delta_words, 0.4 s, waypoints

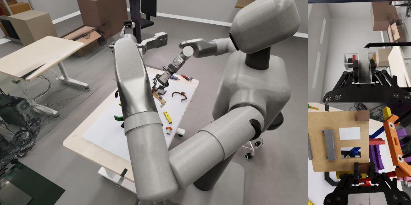R 10 571 717, -66 50 -56, -75 -50 44, 18. L -95 244 687, -8 1 100, 0 100 -1, 18. Camera 844, 0 69 72, 100 0 0

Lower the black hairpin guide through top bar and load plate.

R right 0 close 18 L down 11 away 1 tipaway 0 close 18
